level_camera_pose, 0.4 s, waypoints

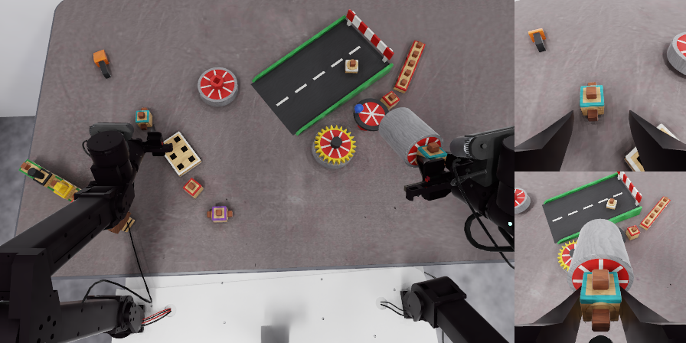R 282 507 179, -16 73 66, 97 1 23, 31. L -269 702 320, -2 54 84, 100 1 1, 54. Camera 765, 0 95 30, 100 0 0
R571627295484573566597501523031 L433675330498554584600501501054

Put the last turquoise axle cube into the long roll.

R571626295485573567598500522000 L430679334495550587600500506054
